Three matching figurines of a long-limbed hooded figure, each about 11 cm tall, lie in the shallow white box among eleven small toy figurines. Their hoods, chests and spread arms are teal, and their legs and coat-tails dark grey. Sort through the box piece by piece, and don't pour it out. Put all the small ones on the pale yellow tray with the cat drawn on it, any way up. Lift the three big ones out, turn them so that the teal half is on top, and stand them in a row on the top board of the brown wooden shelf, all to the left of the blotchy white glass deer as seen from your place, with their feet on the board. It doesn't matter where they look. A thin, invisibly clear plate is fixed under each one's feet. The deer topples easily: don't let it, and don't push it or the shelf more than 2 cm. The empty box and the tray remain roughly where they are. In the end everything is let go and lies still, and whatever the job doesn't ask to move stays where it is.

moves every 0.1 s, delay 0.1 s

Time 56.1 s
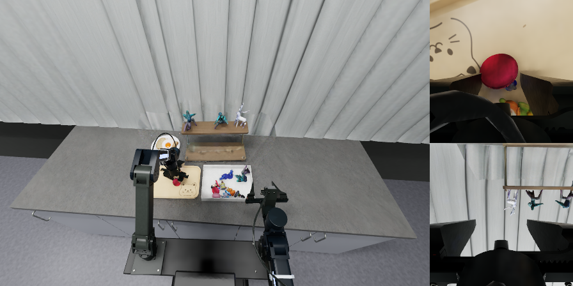C550 R553679340498507600400500498084 L441745372502600492406504533049

hold
hold
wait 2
L502484500
L504469500
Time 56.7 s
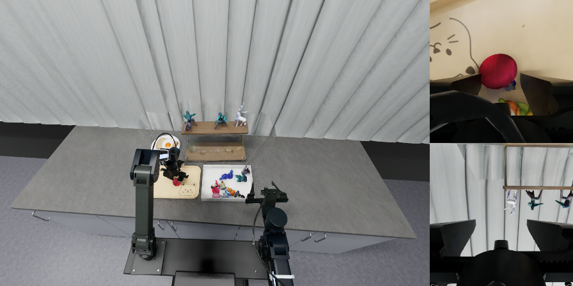C550 R553679340498507600400500498084 L441744372501600491406504533049

L520461494500497498500
L536464487499495495500
L543479481497495494505
L540490481497495495500
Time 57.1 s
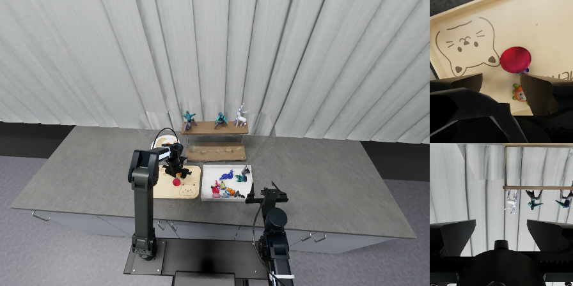C550 R553679340498507600400500498084 L451731369505599491405508530051

L536496483498495496500
L523496491499496497500
L525496492500496497500
L530497490500496497500
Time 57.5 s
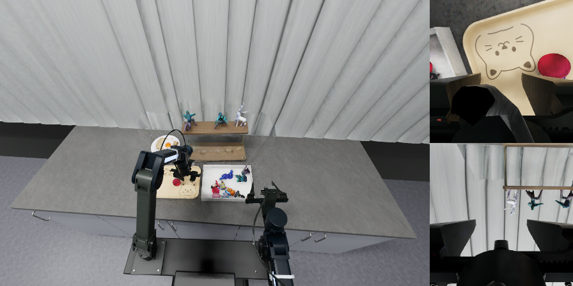C550 R553679340498507600400500498084 L461731365509599489404511525054

L538497486500496496500
L526497491500497497500
L524496492500496497500
L529497490500496497500
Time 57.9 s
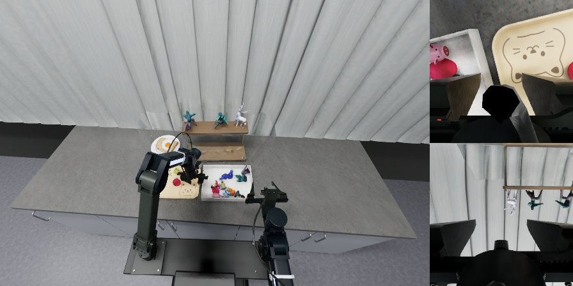C550 R553679340498507600400500498084 L472731361512599489403514522054

L538497486499496496500
L526497490499497496500
L524499492499496497506
L526501491499496497506
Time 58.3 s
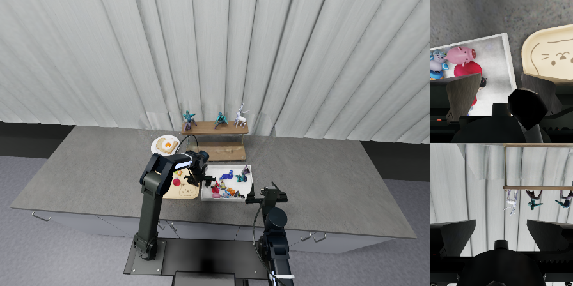C550 R553679340498507600400500498084 L483731356516598488403518518056

L531502489499497497500
L526502491499497497500
L514500496500497498500
L512501497500497498500
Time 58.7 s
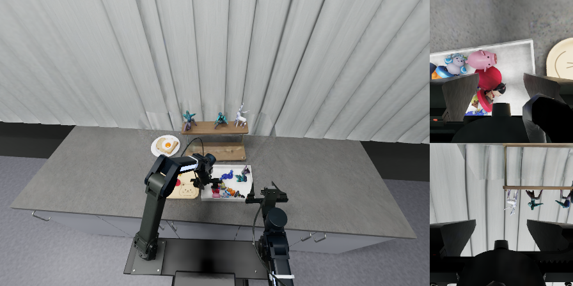C550 R553679340498507600400500498084 L493732353519597487403521515059

L512502496
L513503495500498498500
L511502496
L509502497
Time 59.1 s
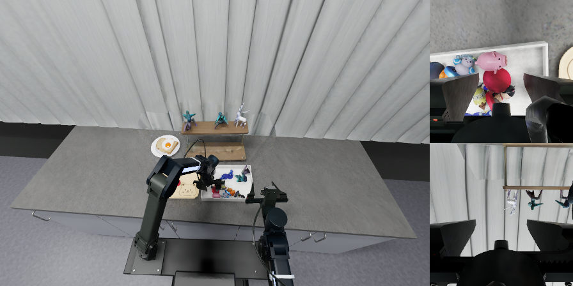C550 R553679340498507600400500498084 L496733351520597488403522513059

L508502497499499499500
L508502497
L509501498500499498500
L508500499
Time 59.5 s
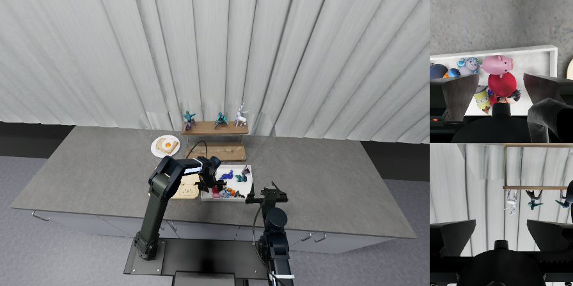C550 R553679340498507600400500498084 L499734350521597488403523512059

L505499499
hold
hold
hold
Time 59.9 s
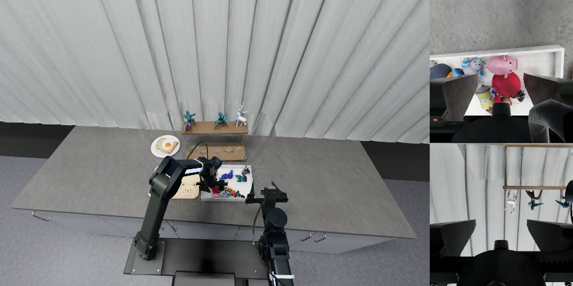C550 R553679340498507600400500498084 L500734350522597488404524512059

hold
L503510498
L505521497501500501500
L505523496
L504519498
L502513501
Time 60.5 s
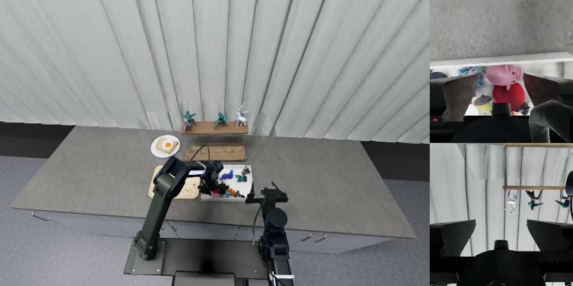C550 R553679340498507600400500498084 L502741348522597488404524512059

L501511501
L500506501501499501460
L500503501501499501460
L499501501501500501460
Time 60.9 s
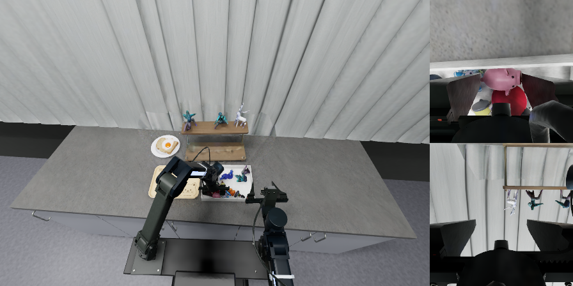C550 R553679340498507600400500498084 L503744348522597488403523511053

L499501501501500501460
L499501501501500501460
L499490501
L498479501
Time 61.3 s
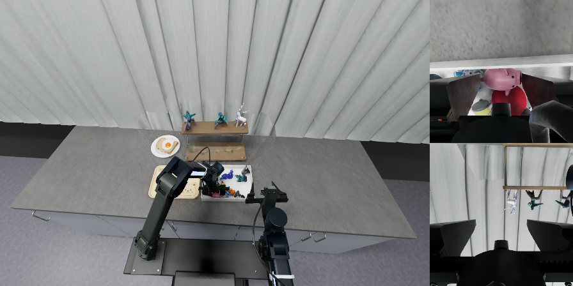C550 R553679340498507600400500498084 L503743348521597489403523512053

L493467502
L490460503
L492474502
L495489500
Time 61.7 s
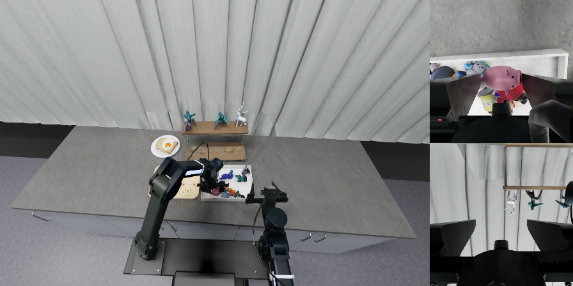C550 R553679340498507600400500498084 L500731349522597490403523511053

L498498499
hold
hold
hold
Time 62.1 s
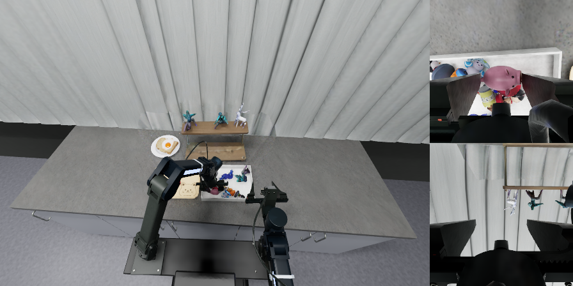C550 R553679340498507600400500498084 L500731349521597489403522511053

hold
hold
hold
L485500503499493499490
L471500506497486498490
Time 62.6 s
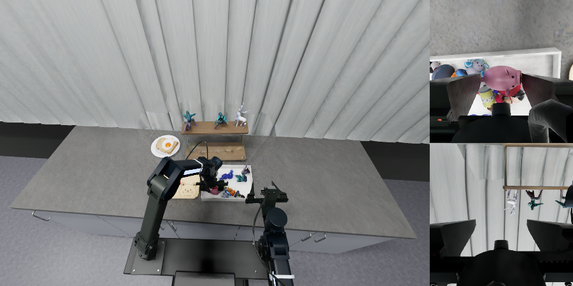C550 R553679340498507600400500498084 L498731349521597489403523510053

L475501506497487499490
L477501505498487498490
L473501503497485497490
L477501504497487498490
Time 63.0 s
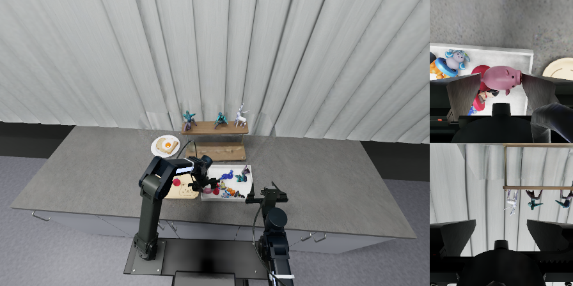C550 R553679340498507600400500498084 L486731351525596490403524491053

L477501505498487498490
L473501504497485497490
L477501504497487498490
L476501505498487499490
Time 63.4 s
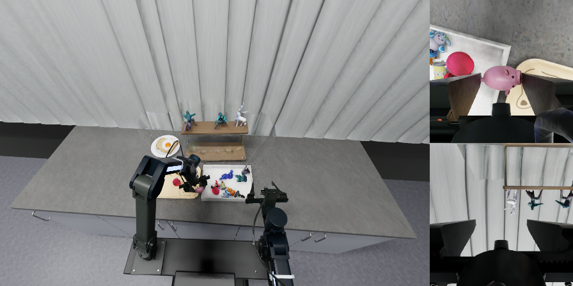C550 R553679340498507600400500498084 L476732353528596492407525473053

L473501504497485498490
L477501504497487498490
L477501504497486498490
L473501504497484497490
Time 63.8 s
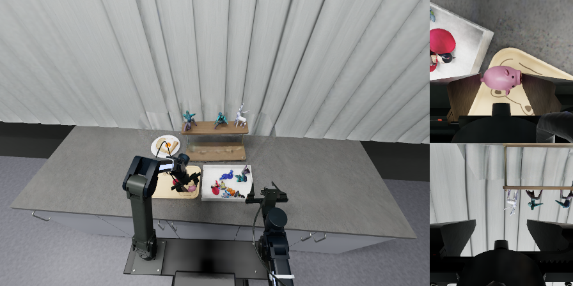C550 R553679340498507600400500498084 L467732354531595493413525458053

L477501503498487498490
L481507502498487498490
L484510502497486498490
L485509503497488498490
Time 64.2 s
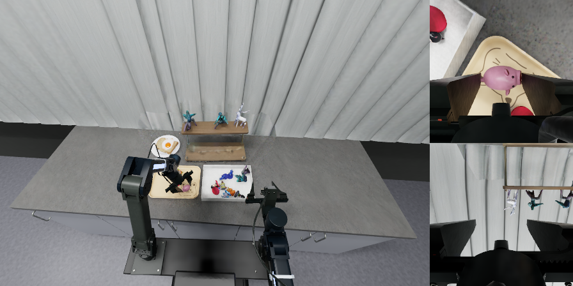C550 R553679340498507600400500498084 L457733356534594497423526441053

L492512501498494499490
L497515499
L498516498
L498513499
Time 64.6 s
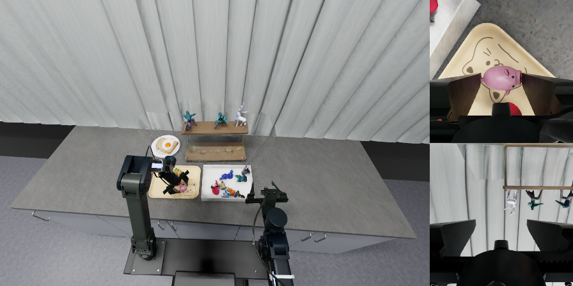C550 R553679340498507600400500498084 L455738356534594498426525437053

L498510499
L498509499
L498509499
L499510498
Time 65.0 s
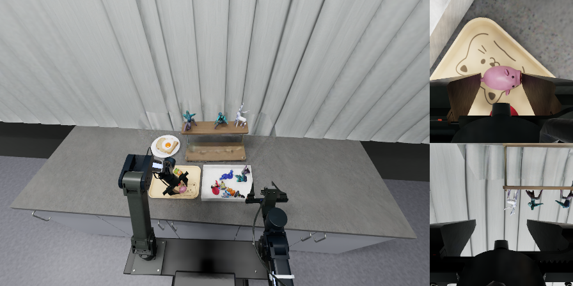C550 R553679340498507600400500498084 L453741356534594498427525437053

L499509498
L500506498500500499514
L500503498499500499513
L501502498499500499511
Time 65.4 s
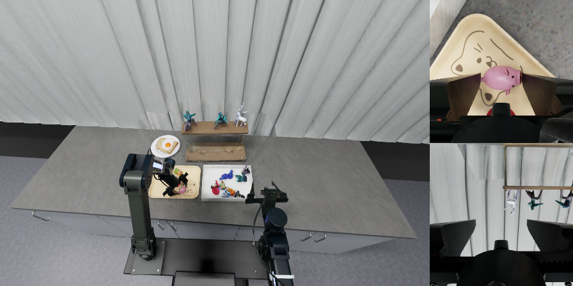C550 R553679340498507600400500498084 L453743357534594498427526437063

L501502498
L501502498
L501502498
L501502498
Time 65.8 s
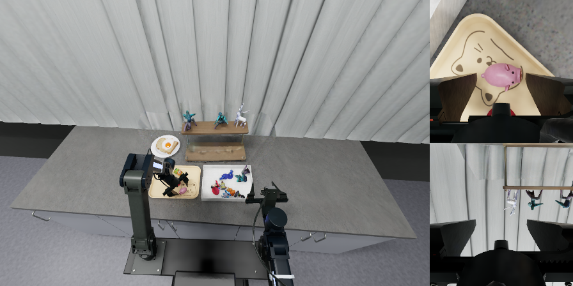C550 R553679340498507600400500498084 L453743357535594498427526437064

hold
hold
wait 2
L499485500
L498469501
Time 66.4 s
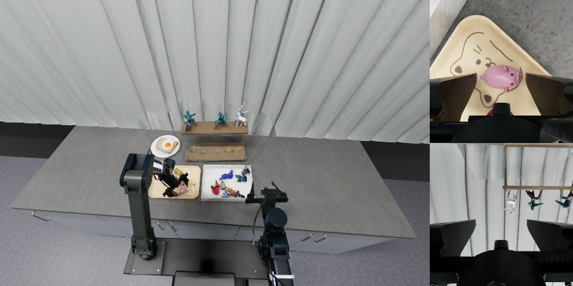C550 R553679340498507600400500498084 L453742356535594497427525437064

L504466503504504499500
L510473504508509499500
L518484503511513498500
L522489504513516497500
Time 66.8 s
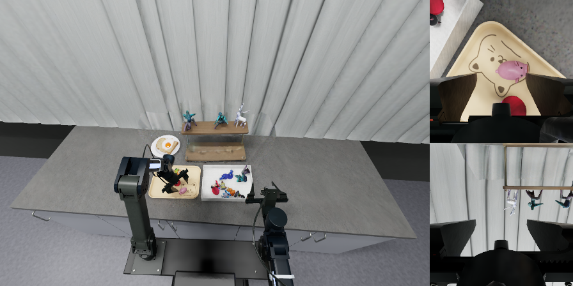C550 R553679340498507600400500498084 L456732357536593502422531446064

L526492507515517497495
L529493510516517497495
L534494511517517496494
L537494511517516496500
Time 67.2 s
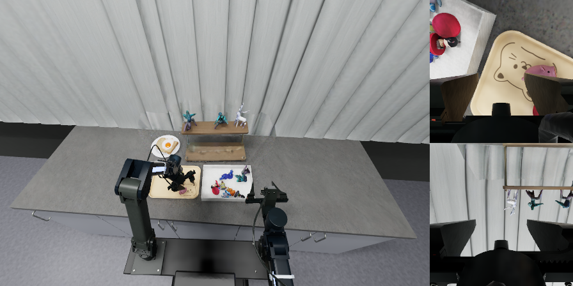C550 R553679340498507600400500498084 L467731359541591510414542470059

L524494509511510497500
L524495510511510498500
L530496510513512498500
L525497509511510498500
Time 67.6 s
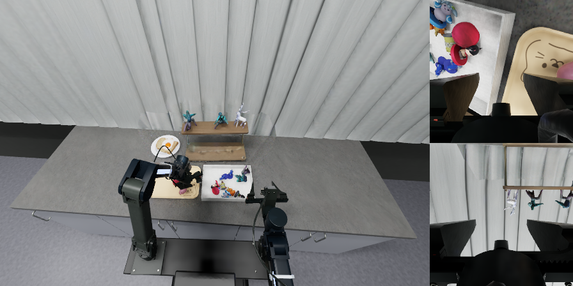C550 R553679340498507600400500498084 L478730361545588515412547490058

L523497510512510498495
L527497511514513497495
L535497511517516497494
L536496512517517496500
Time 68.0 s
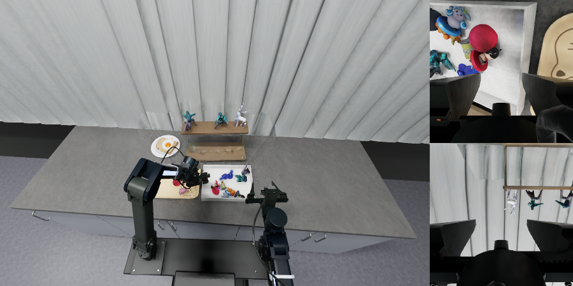C550 R553679340498507600400500498084 L488730363551584520414549511053

L536495512517517496500
L536495512517517496500
L537496511517517496495
L537495511517517496495
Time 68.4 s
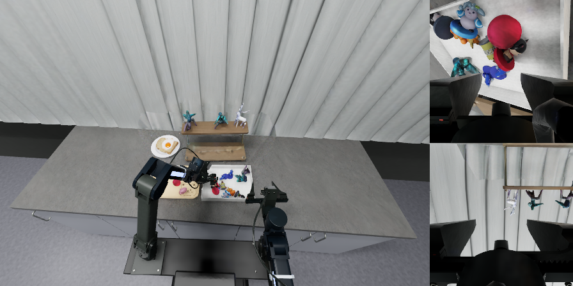C550 R553679340498507600400500498084 L501730367558578524421548538049

L538495510517517496495
L539495510517517495500
L538497510517517495500
L536497509517516496500
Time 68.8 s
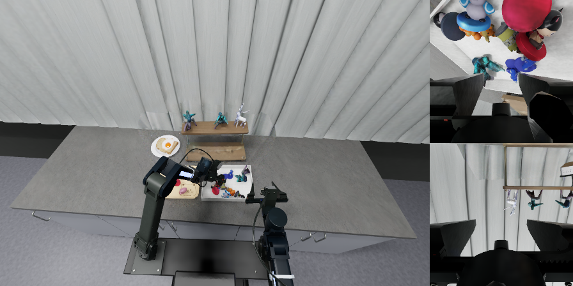C550 R553679340498507600400500498084 L515730370567570525433541562045

L524496506511511497500
L521496505510510497495
L521497506510510497495
L521499506510510497500
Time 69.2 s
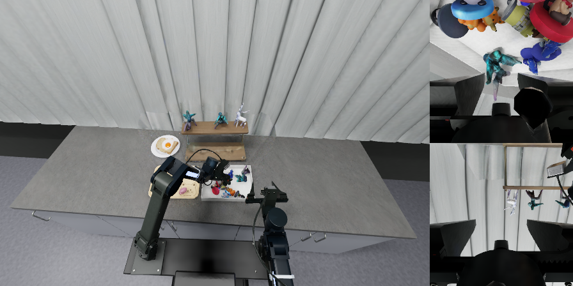C550 R553679340498507600400500498084 L523731372571566525443533575041

L516497503508508497500
L513497503507507497500
L513497504506506498500
L513498503506506498500
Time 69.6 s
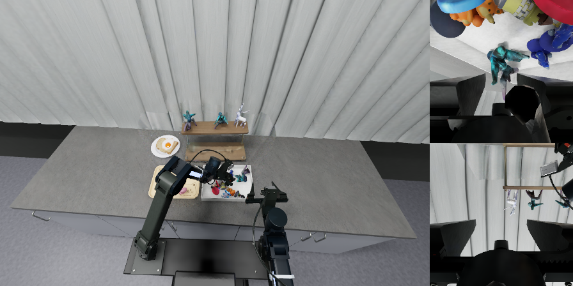C550 R553679340498507600400500498084 L528731373574563523450528582041

L511498502505505498500
L510499502505505498500
L511498502505505498500
L511497502505505497500
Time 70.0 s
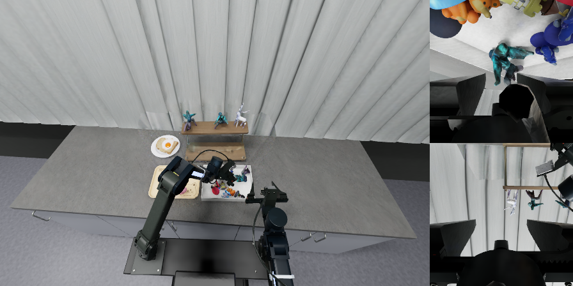C550 R553679340498507600400500498084 L531731374576561522455524586041

L508497501504504498500
L505497501502502498500
L503497501
L503497501
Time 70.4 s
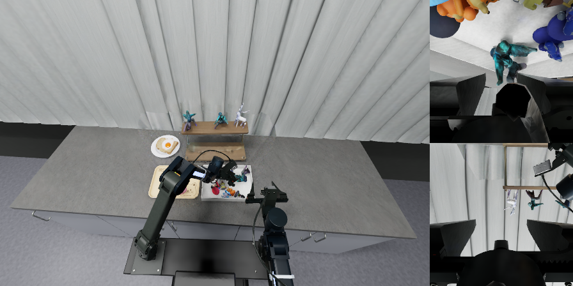C550 R553679340498507600400500498084 L532731374577560522458523588041

L503497501
L503497501
L502498501
hold
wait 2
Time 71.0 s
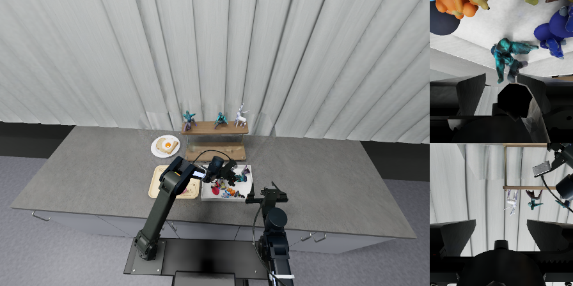C550 R553679340498507600400500498084 L532731374578559522458523588041

L509506502500501500500
L517513504500502499500
L518515503
L515513502
L511508503
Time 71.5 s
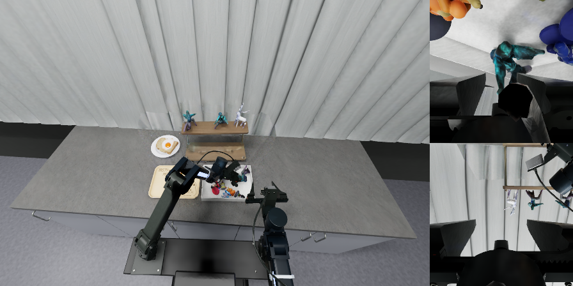C550 R553679340498507600400500498084 L539735376579558520461523589041

L507506503
L502504502499500501460
L500503502499499501460
L499503500499499501473
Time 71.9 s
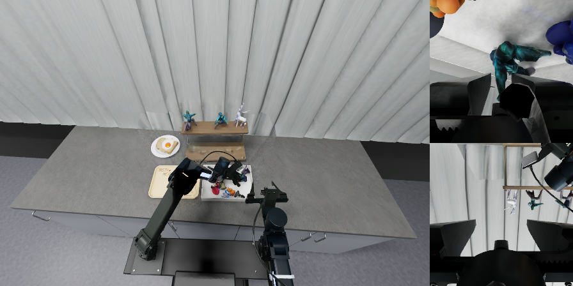C550 R553679340498507600400500498084 L541736376579558519461523589014

L498502500500499501487
L498502500500499501487
L498503500500499501487
L498490500
L498479500
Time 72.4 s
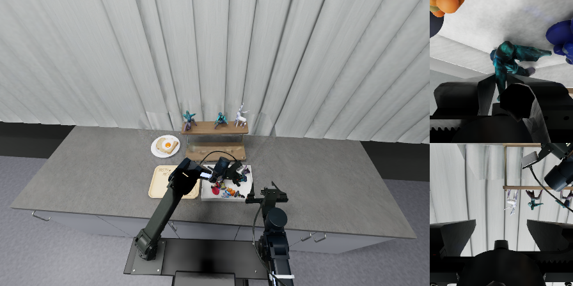C550 R553679340498507600400500498084 L541736376579558520461523589014

L496468504497496499490
L496460510496493496490
L492464514492487495490
L488470516490484494490
